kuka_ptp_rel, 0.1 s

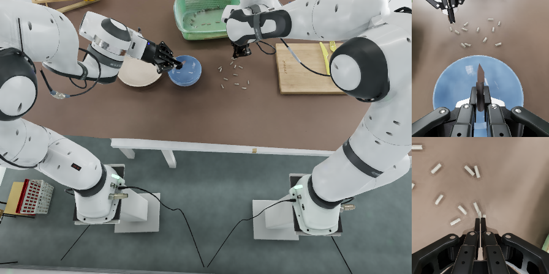R joints 20 16 9 -118 5 138 -93, 515 -97 38, -1 12 -99, 87 49 5, 4. L joints -30 -8 5 -148 -77 135 124, 416 126 88, 7 -76 -65, -100 -10 1, 11. Camera -199 -11 923, 37 2 -93, 5 -100 0

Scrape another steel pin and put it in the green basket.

R: PTP_REL {A1 0.11, A2 -0.57, A3 0.86, A4 -0.24, A5 1.94, A6 0.10, A7 0.98}
R: GRIP(0.0)
L: GRIP(0.0)
